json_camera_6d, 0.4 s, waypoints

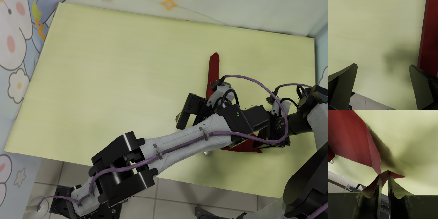R 296 110 774, -38 26 89, 92 24 33, 9. L 84 34 735, -27 -31 91, 90 25 35, 87. Camera 802, 0 -31 -95
{"right": {"position": [0.296, 0.110, 0.774], "rotation": [0.123, -0.936, 0.330, 0.916, 0.235, 0.326], "gripper": 0.009}, "left": {"position": [0.084, 0.034, 0.735], "rotation": [0.338, -0.917, -0.213, 0.902, 0.252, 0.350], "gripper": 0.087}}

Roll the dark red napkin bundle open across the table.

{"right": {"position": [0.292, 0.117, 0.790], "rotation": [0.122, -0.935, 0.332, 0.898, 0.246, 0.364], "gripper": 0.000}, "left": {"position": [0.097, 0.036, 0.740], "rotation": [0.344, -0.905, -0.249, 0.898, 0.239, 0.370], "gripper": 0.087}}
